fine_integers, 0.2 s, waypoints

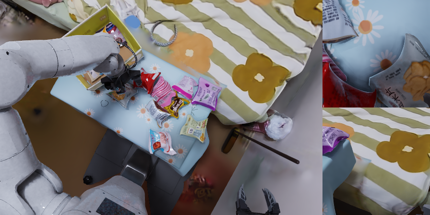R 250 -403 245, 75 32 -58, 39 -92 -1, 79. L 356 205 173, -16 -24 -96, -65 76 -8, 78. Camera 314 22 1039, 4 2 -100, 49 -87 0
24983,-40330,24539,-25794,-5166,-13364,7880,35565,20482,17306,9888,-27194,2493,7817

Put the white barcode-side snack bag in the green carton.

24983,-40330,24539,-25794,-5166,-13364,7880,34956,13199,15047,14837,-23875,1841,7879
